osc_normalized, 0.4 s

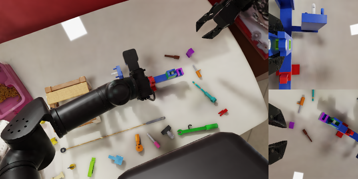R 480 -374 200, 6 32 -94, 87 44 21, 31. L 385 -50 89, 26 -1 -96, -3 -100 0, 36. Camera 168 29 942, 23 -8 -97, -33 -94 0

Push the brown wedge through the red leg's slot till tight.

[-0.017, 0.030, -0.074, 0.041, -0.144, 0.418, 0.36, 0.000, 0.000, 0.000, 0.000, 0.000, 0.000, 1.00]
